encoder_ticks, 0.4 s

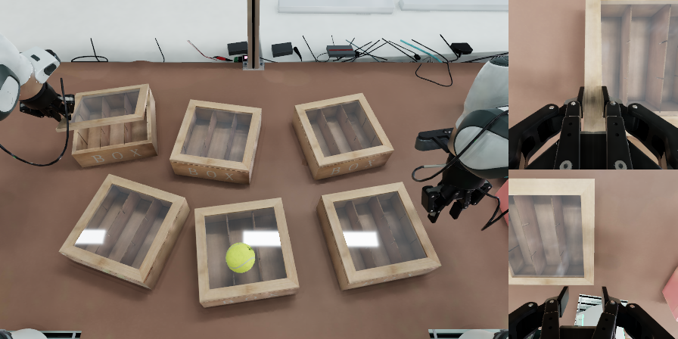R joints 13 -20 4 -152 4 114 6, 284 -424 196, -31 -5 -95, 16 -99 0, 50. L joints 6 11 -5 -131 8 156 -17, 597 533 163, 26 5 -96, 19 -98 0, 24. Camera -4 1 881, 51 0 -86, 0 -100 0
2200,1818,2093,313,2091,3345,2114,50,2116,2168,1993,556,2144,3826,1853,24

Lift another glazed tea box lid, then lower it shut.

2200,1818,2093,313,2091,3345,2114,50,2062,2163,2070,441,2329,4012,1672,0
